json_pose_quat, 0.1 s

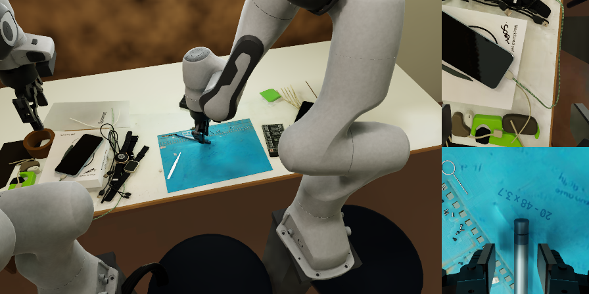R 391 -100 36, 2 -2 -100, -84 54 -3, 32. L 319 312 304, -4 2 -100, -100 1 4, 85. Camera -337 37 849, 62 -17 -76, -26 -96 0
{"right": {"position": [0.391, -0.100, 0.036], "rotation": [0.004, -0.480, 0.877, -0.013], "gripper": 0.032}, "left": {"position": [0.319, 0.312, 0.304], "rotation": [0.009, 0.704, -0.710, -0.023], "gripper": 0.085}}

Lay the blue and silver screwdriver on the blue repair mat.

{"right": {"position": [0.393, -0.091, 0.024], "rotation": [-0.002, -0.480, 0.877, 0.000]}}
